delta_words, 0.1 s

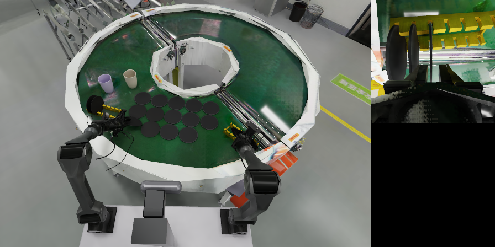R 343 896 527, 41 72 56, -72 -12 68, 15. L -304 942 648, 41 67 63, -38 75 -55, 18. Camera 1011, 2 83 56, 100 -3 0

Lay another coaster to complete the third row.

R open 1 L right 0 tipaway 0 open 1
